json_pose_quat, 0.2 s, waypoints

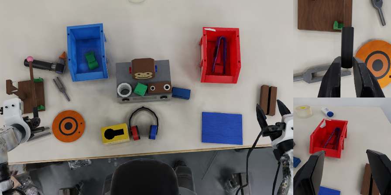R 258 -328 182, 95 16 -26, 16 -99 -2, 52. L 252 335 64, 44 -10 -89, 15 -97 18, 14. Camera 89 -1 922, 26 0 -97, -2 -100 0
{"right": {"position": [0.258, -0.328, 0.182], "rotation": [0.057, -0.792, -0.060, -0.605], "gripper": 0.052}, "left": {"position": [0.252, 0.335, 0.064], "rotation": [0.073, 0.967, 0.097, 0.223], "gripper": 0.014}}

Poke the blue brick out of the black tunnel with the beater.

{"left": {"position": [0.251, 0.336, 0.063], "rotation": [0.072, 0.968, 0.098, 0.220], "gripper": 0.000}}
